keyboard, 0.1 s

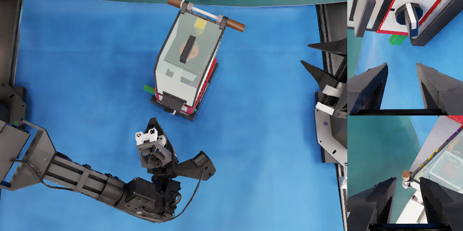R 251 500 223, -52 61 60, -33 50 -80, 24. L -32 712 138, -8 40 92, 32 88 -35, 29. Camera 790, 1 97 22, 100 -1 0

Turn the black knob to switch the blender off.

L> d2 f2
